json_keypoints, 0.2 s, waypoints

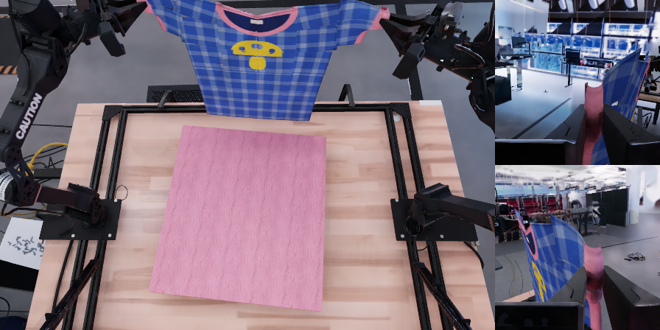R 249 -255 513, 56 83 5, 83 -55 -7, 11. L 306 227 510, 36 -93 9, -93 -36 8, 12. Camera -286 -9 1043, 41 3 -91, 1 -100 -3
{"right": {"points": [181.9, -354.8, 506.7, 236.0, -246.8, 514.0, 261.7, -264.0, 511.8]}, "left": {"points": [262.5, 337.9, 498.9, 291.1, 220.9, 511.0, 320.5, 232.1, 508.7]}}

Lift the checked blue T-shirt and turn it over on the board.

{"right": {"points": [181.9, -354.7, 506.7, 240.5, -249.7, 513.6, 257.1, -260.8, 512.1]}, "left": {"points": [262.6, 337.9, 499.1, 296.4, 222.9, 510.7, 315.0, 230.0, 509.2]}}
